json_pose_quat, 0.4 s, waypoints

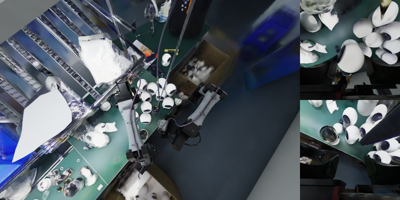R 87 84 302, 76 25 -60, 39 -91 11, 87. L 345 108 324, 34 -15 -93, -40 -92 0, 85. Camera 133 155 1114, 15 -18 -97, -77 -64 0
{"right": {"position": [0.087, 0.084, 0.302], "rotation": [0.041, -0.872, -0.203, -0.444], "gripper": 0.087}, "left": {"position": [0.345, 0.108, 0.324], "rotation": [0.039, 0.961, -0.199, 0.186], "gripper": 0.085}}

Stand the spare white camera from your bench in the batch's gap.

{"right": {"position": [0.088, 0.084, 0.302]}, "left": {"position": [0.349, 0.100, 0.323], "rotation": [0.043, 0.957, -0.200, 0.205], "gripper": 0.056}}
